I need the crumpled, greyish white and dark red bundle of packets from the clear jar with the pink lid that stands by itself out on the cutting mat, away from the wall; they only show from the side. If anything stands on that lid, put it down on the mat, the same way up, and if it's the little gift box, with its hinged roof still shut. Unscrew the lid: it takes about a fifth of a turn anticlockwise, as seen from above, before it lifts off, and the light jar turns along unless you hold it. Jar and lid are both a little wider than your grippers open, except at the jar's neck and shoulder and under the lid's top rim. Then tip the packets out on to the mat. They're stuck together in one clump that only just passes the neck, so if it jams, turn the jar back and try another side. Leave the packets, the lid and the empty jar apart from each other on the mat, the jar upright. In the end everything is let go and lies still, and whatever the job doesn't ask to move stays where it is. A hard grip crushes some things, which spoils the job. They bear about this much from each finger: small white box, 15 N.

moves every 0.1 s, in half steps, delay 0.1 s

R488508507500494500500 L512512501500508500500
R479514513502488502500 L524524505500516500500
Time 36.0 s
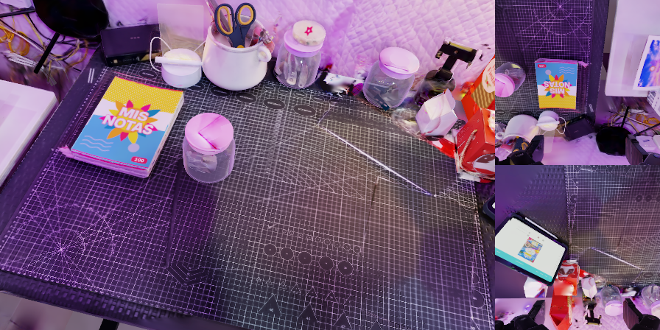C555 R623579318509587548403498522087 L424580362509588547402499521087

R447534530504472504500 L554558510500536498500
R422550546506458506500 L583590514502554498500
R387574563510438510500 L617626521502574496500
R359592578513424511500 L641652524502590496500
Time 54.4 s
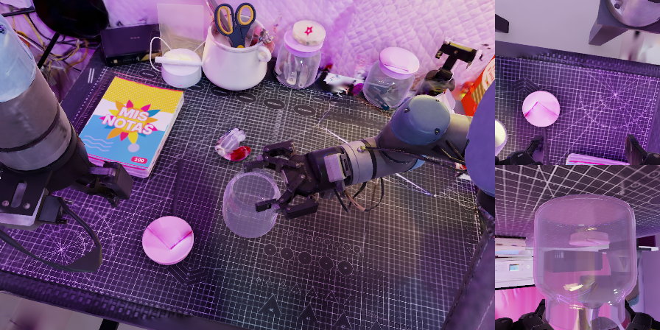C555 R514657342404509474526500403077 L456635322501598518400499509087

R500504498
hold
R500502498498500500514
R500502498500500500510
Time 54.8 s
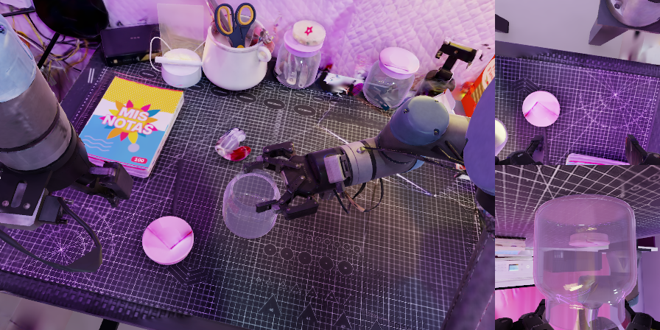C555 R514658342404509474526500403077 L456635322501598518400499509087

R504500502500500500510
R510500504500500500510
R524498507500500500510
R539496512
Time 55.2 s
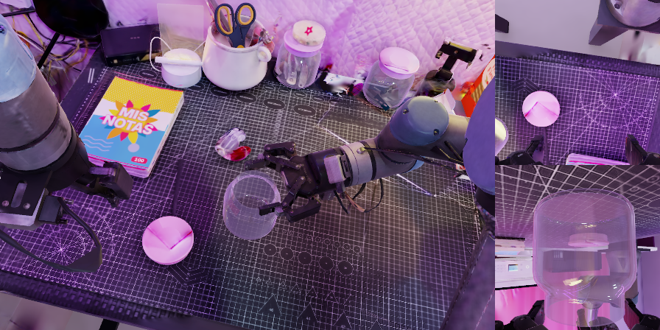C555 R514658342404509474526500404087 L456635322501598518400499509087

R557486515502500496500
R571478519502500492500
R579454522505500480500
R583430524509500472500
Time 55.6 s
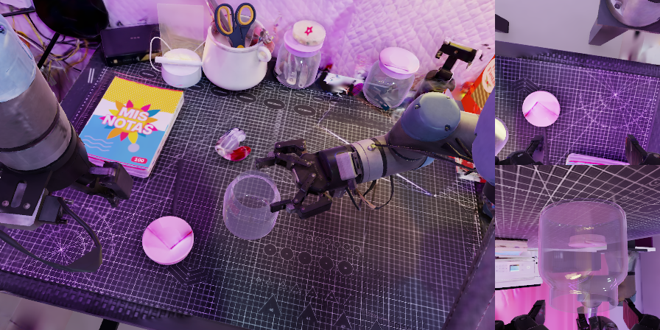C555 R521657344404510474527499404087 L456635322501598518400499509087

R577410523510500463500
R569396521512502459500
R555404516510502463500
R541416512509502472500
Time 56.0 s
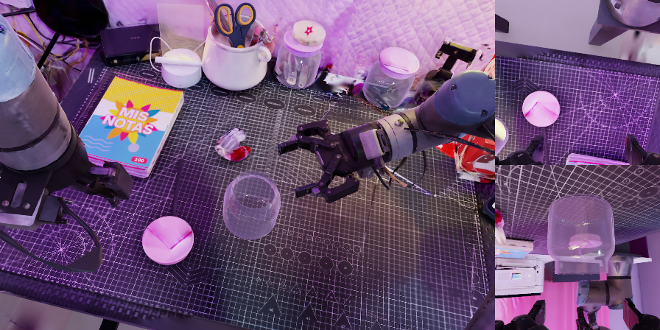C555 R530646346407525474527499404087 L456635322501598518400499509087

R526440507507502480500
R516462505505500488500
R508478504504500494500
R504488502
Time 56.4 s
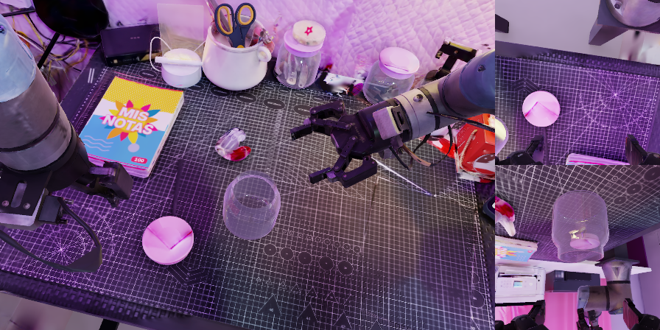C555 R533640347409533475526499404087 L456635322501598518400499509087

R502492502
R502494502
R502496502
hold
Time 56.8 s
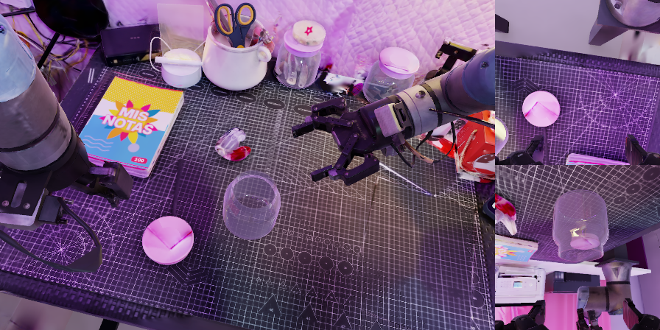C555 R533639347409534475526500404087 L456635322501598518400499509087

hold
hold
hold
hold
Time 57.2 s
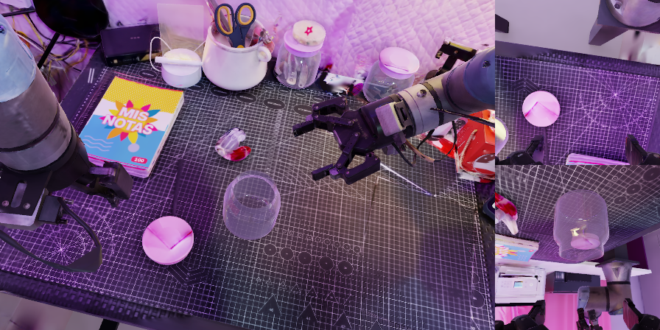C555 R533639347409534475526500404087 L456635322501598518400499509087

hold
hold
hold
hold
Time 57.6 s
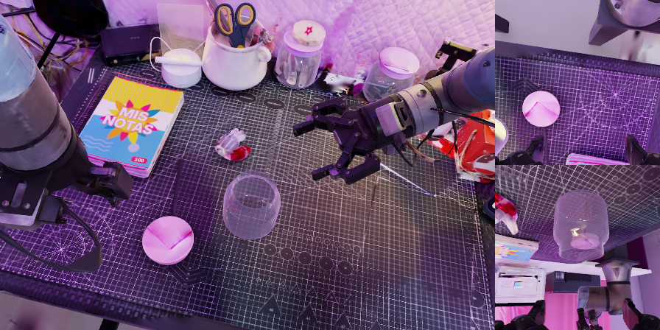C555 R533639347409534475526500404087 L456635322501598518400499509087

hold
hold
hold
hold
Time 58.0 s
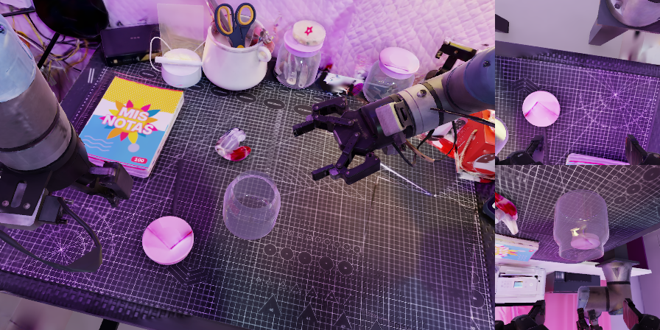C555 R533639347409534475526500404087 L456635322501598518400499509087

done
